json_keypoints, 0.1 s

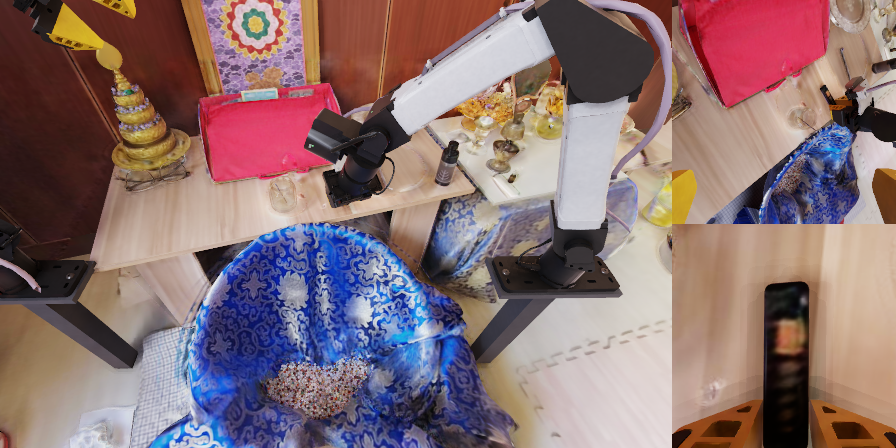R 190 -98 19, 41 17 -90, 37 -93 -1, 21. L 221 249 337, 32 -55 -77, -22 -84 50, 90. Camera -315 -68 500, 67 -2 -75, -2 -100 1
{"right": {"points": [141.1, -118.4, 126.9, 182.4, -78.5, 19.5, 197.8, -116.7, 19.1]}, "left": {"points": [182.5, 314.6, 429.6, 208.6, 202.8, 364.3, 233.1, 295.2, 309.2]}}

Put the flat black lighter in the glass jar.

{"right": {"points": [147.1, -107.4, 178.5, 189.4, -73.0, 71.1, 196.2, -91.7, 69.6]}, "left": {"points": [182.4, 314.6, 429.8, 208.5, 202.6, 364.6, 233.1, 295.6, 309.2]}}
